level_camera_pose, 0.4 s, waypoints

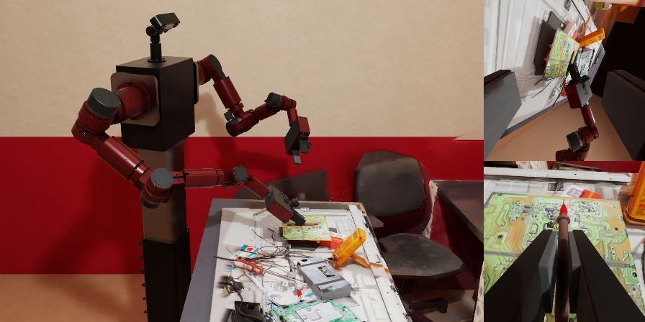R 204 802 1590, 77 64 3, 4 0 -100, 8. L 234 671 1898, 8 54 -84, 31 -81 -50, 60. Camera 911, 0 34 94, 100 0 0
R551700648577564503504500400008 L559668724508554416531419450060

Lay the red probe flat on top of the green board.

R552702648577564502503500400000 L559668724508554416531419450059
